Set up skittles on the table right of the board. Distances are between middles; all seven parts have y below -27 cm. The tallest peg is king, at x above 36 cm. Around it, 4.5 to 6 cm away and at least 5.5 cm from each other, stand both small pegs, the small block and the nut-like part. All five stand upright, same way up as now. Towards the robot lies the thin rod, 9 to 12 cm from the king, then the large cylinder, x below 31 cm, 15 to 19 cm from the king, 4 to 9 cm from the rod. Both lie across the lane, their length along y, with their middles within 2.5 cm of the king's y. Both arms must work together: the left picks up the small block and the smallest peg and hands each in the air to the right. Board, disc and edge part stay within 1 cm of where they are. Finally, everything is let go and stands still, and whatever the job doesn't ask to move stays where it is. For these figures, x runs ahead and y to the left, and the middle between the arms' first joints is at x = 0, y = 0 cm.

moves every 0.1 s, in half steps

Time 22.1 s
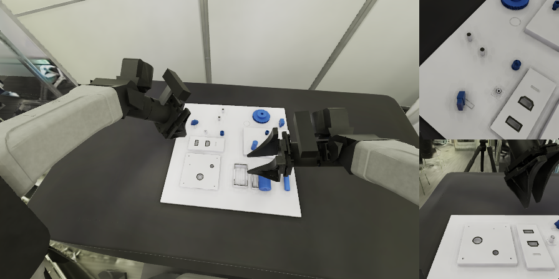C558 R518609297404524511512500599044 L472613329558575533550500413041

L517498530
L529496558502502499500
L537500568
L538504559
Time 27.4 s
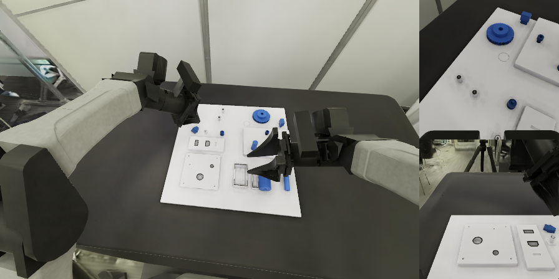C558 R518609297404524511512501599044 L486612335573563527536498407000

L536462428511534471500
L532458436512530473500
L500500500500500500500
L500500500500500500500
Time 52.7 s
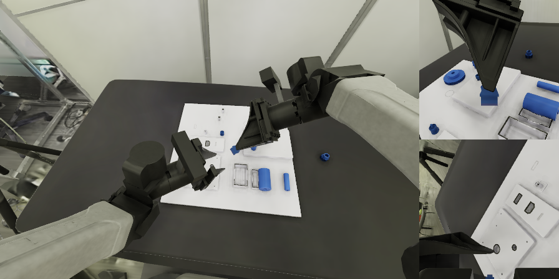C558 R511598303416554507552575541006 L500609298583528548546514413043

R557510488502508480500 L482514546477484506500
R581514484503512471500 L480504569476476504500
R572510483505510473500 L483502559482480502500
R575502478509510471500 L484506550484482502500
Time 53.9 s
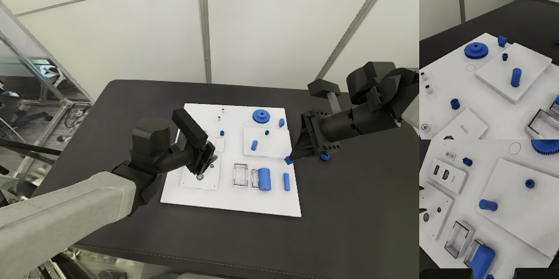C558 R545604298443579521581549533006 L496613309573542553559501419043

R596502471508512461500 L500498513
R596502471508512461500 L498500507
R592502472508510463500
R594508471508512461500
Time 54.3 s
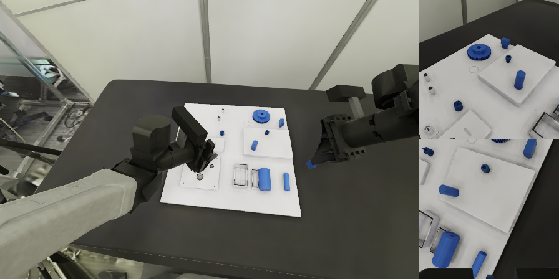C558 R561607296459587527590533528006 L496613310573542554560500420043

R593516469508512461500
R586516468504512463500
R580532468504512463500
R568540472504512463500
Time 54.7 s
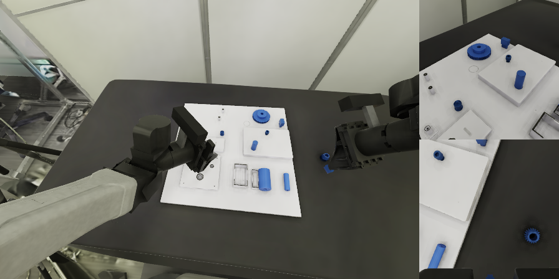C558 R574612294476591532596517523006 L496613310573542554560500420043

R557540469501510468500
R539536472499510473500
R526528476501508478500
R516522479502506482500
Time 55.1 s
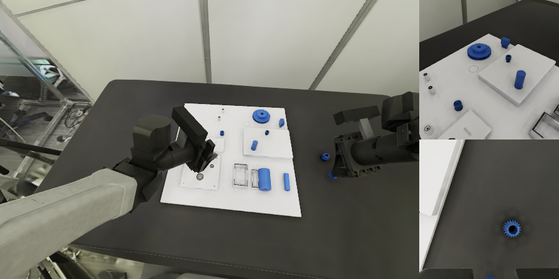C558 R579620293486593533598507520006 L496613310573542554560500420043

R510518480501506485500
R506512481502506487500
R504506482500506489500
R502506482500504494500
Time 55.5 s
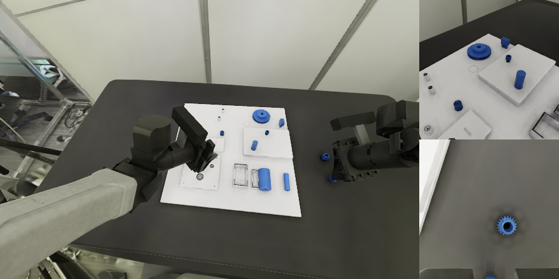C558 R580624292490594534598503519006 L496613310573542554560500420043

R499506485501504496500
R497510486501504496500
R496514482
R497510480
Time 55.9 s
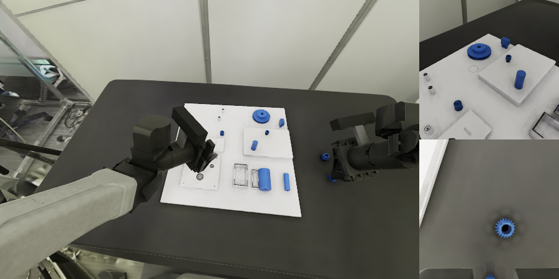C558 R581625293491593535598502519006 L496613310573542554560500420043

R495508480
R495508480
R497508480
R495508480
R495508480
R495508480
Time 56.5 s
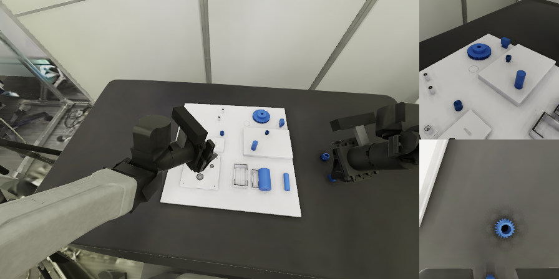C558 R581625293492593536598502519006 L496613310573542554560500420043

R495508480495504498500
R495508480495502498500
R497508484
R498508488
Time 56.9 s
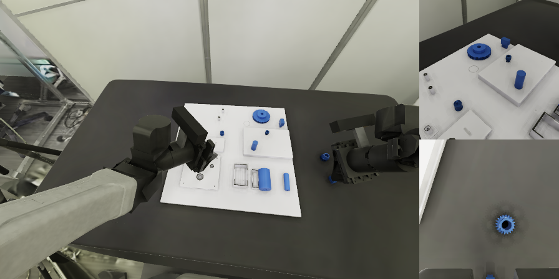C558 R581625292493593536598500518006 L496613310573542554560500420043

R497508491
R497508491
R499498496500500500500 L505498513
R501490504504500499500 L511496526
R501488504504500499533 L520494550
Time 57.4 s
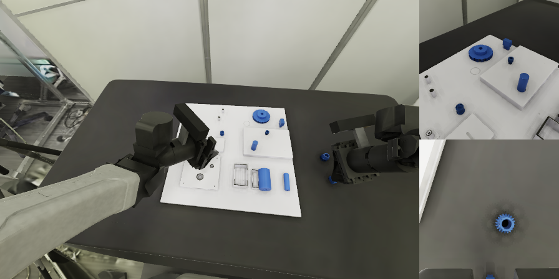C558 R581625291494593536598500517011 L497613313573542554560500420043

R502488506504500499533 L528492567
R501486508504500501522 L520494550
R501474515508500499500 L520492552
R500468517510500499500 L524494557
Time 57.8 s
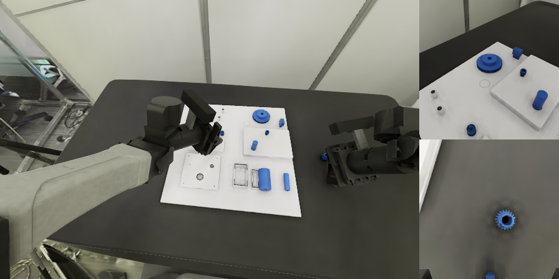C558 R581626291495594535599500517039 L500612323573542554560500420043

R500464517512498498500 L525494559
R501450521516498498500 L523502553
R502436523520498497500 L521510548
R500422525524498496500 L514534533
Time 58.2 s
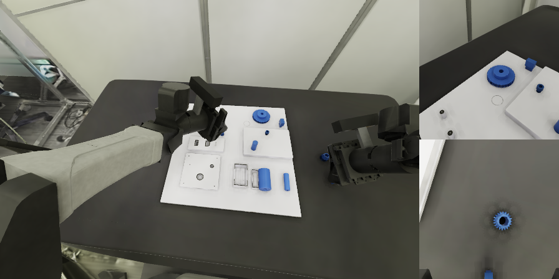C558 R581623291495593537599498516039 L504611332573541554560500420043

R500416525526498495500 L508554516
R488422525521498499500 L503560503
R474430528517498500500 L502554499
R449444541514500504500 L501536496498500501479
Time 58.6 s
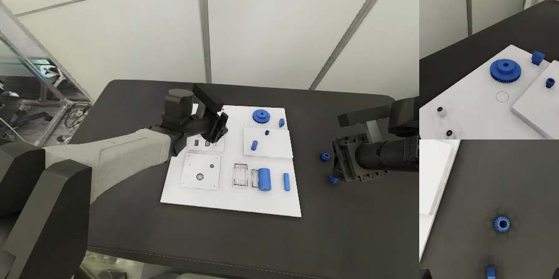C558 R579616292496591542599496517039 L505618335573541555560501420036

R435446561518500504500 L499526492496500501479
R441444567520502503500 L499520490496500501492
R443450573520504503500 L499518490496500501509
R443460579518506504500 L499518490
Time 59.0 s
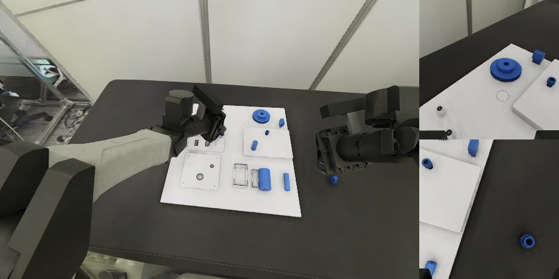C558 R568613297495589546598497517039 L505619336573541555560501420023

R436468584518506504500 L499518490
R429478582517504505500 L499518490
R428480578515506505500 L499518490
R430478580515506507500 L499518490
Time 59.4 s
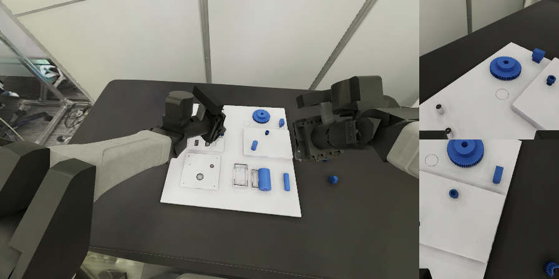C558 R556613306494587549599498517039 L505620335573542554560500420023

R435476580515506507500 L500512494
R443476573515506507500 L501504496
R453476565515504505500
R461478558513504506500
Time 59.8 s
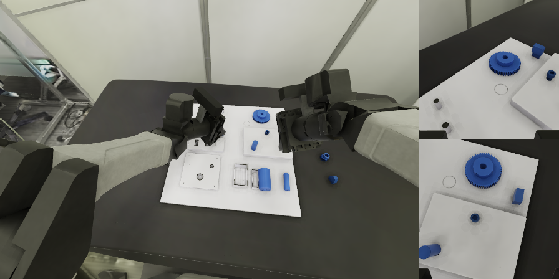C558 R548613311493586551599499515039 L505622334573543554560500420023

R473476550512502504500
R474476547512502504500 L501496502502500499486
R475476545512500504500 L501496502502500499486
R474476545512500504500
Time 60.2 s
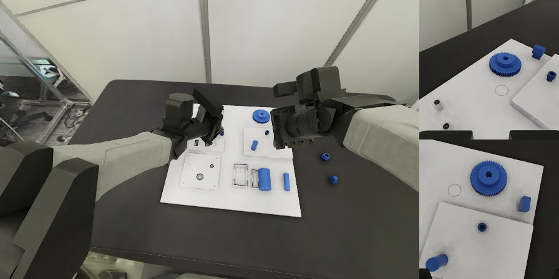C558 R545613314494585552599499513039 L505621335573542554560500420006

R475478545512500504500 L499498498500500500505
R477478544512500504500
R482476540511500502500
R487476536510498503500 L501496502
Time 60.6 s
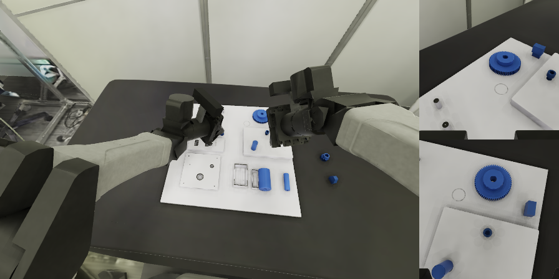C558 R543613316494585552599500513039 L504622334573543554560500420008

R490476533510498503500 L501496502
R490476531510498503500 L501496502
R491478529510498503500 L501502502
R492478530510498503500 L501508502
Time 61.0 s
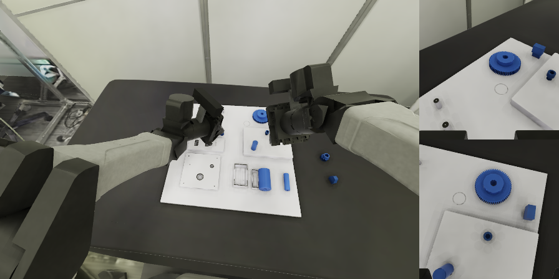C558 R543613317494584553599499513039 L504622334573542554560500420008

R492480524508498504500 L501508502
R493486517505498502500 L499512498
R494494508 L499512498
R497500503 L499512498
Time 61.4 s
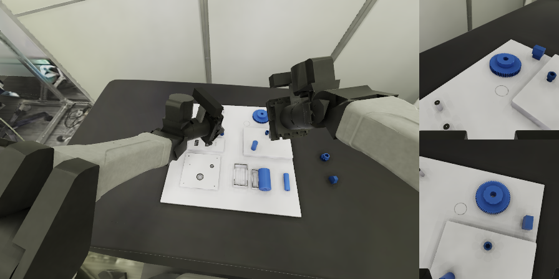C558 R542610320493583556599499513039 L505621335573542555560501420008

R498502501 L499512498
L499512498
L499512498
L499512498498500501492
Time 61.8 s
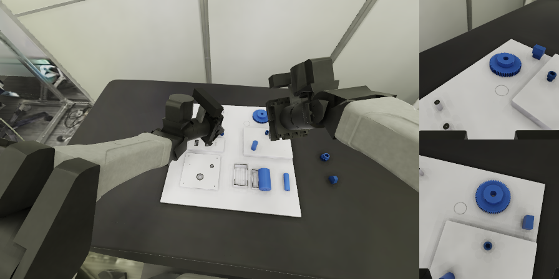C558 R542610320493583556599500513039 L505622335573542555560500420005

L499510498498500501492
L499506498
L499506498
L499506498
L499506498
L499506498
L499506498
L499506498
L499504498
L499504498
L499504498
L499504498
L499504498
L499504498
L499504498
L499504498
L499504498
L500504500
hold
L499504498
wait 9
R496502514
R495504529
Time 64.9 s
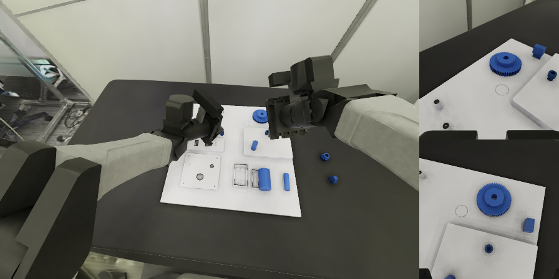C558 R542609322493582557599500513039 L505622335573542555560501420001

R491518548
R491536552
R493560541494500500500
R496574525494500500500
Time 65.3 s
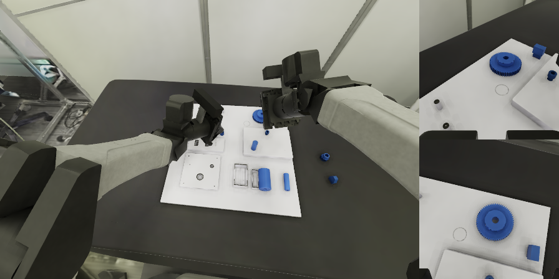C558 R540614331492581558599500513039 L505622335573541555560501420001

R499570509
R500560500
R501542491
R502536482491500499500
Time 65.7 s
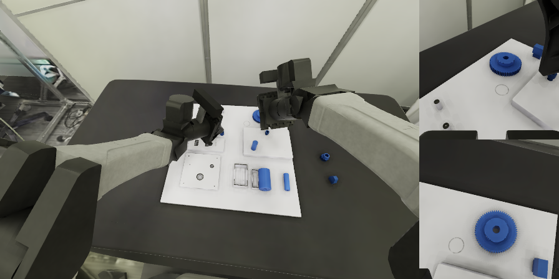C558 R540618335492579560599500513039 L505622335573541555560501420001

R502540476489500500500
R502540476489500500500
R504540475487500500500
R503540473487500498486
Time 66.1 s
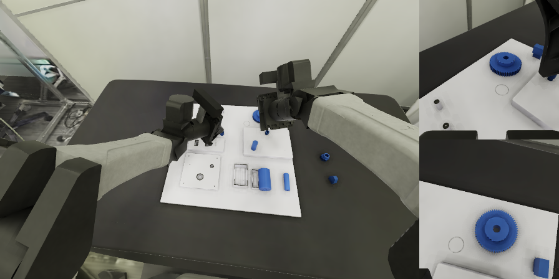C558 R540619335492580560599500513033 L505622335573541555560501420001

R503534478489500500486
R502526482491500499500
R502514489
R501504496
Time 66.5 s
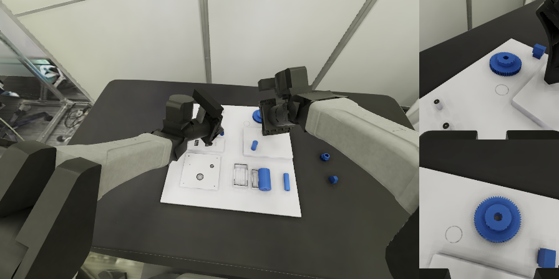C558 R540623332492582556599500513024 L505622335573541555560501420001

hold
hold
hold
R501498502500500500482
R501498502500500500482
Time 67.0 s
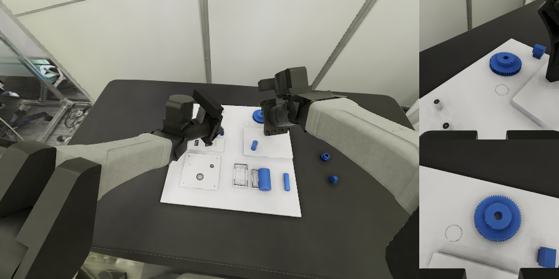C558 R540623332492583556599500513011 L505622335573541555560501420001

R501498502502500499495
R501498502
R501498502
hold
R501488504504500501500
R500478506
R499470504507500502500
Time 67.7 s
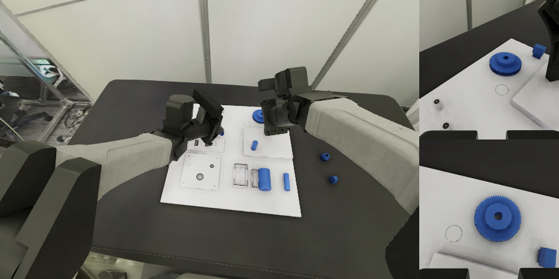C558 R540623332492582556599500513009 L505622335573541555560501420001

R500460506509500501500
R500452506511500500500
R499442509513500502500
R499434509513500502500
R500426511516500503500
R500416511518500502500
R498408511520500502500
R500414511518500502500
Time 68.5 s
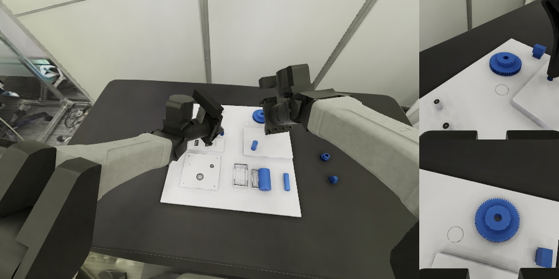C558 R540621332492582557599500513009 L505622335573541555560501420001

R500422511518500502500
R500434511516500503500
R499442509513500502500
R500446506511500502500
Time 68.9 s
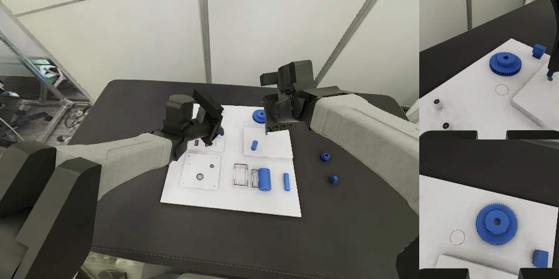C558 R540618332492580559599500513009 L505622335573541555560501420001

R500444506511500502500
R500450506511500500500
R499466504509500501500
R501488502
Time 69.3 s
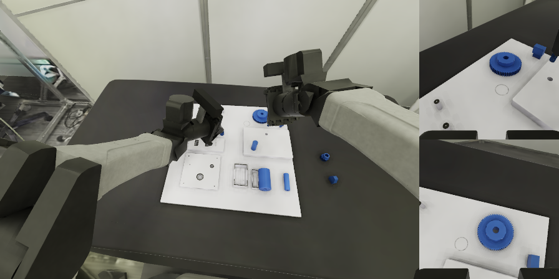C558 R540610334491576564599500513009 L505622335573541555560501420001

R500506500
R501514496
R501510497
R501510497
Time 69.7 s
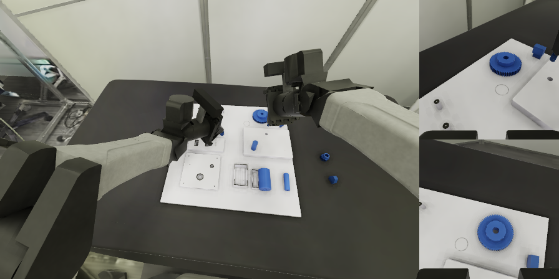C558 R540610333491576564599500513009 L505622335573541555560501420001

R500508500
R500506500
R501506502
R501506502
R500506500
R500506500
R500506500
R500506500
R500506500
R500506500
R500506500
R500506500
R509492497497502499500 L502494499
R517480494 L503488501502500499499
R542472485497504499500 L501482504
R562462483 L501476504504500499499
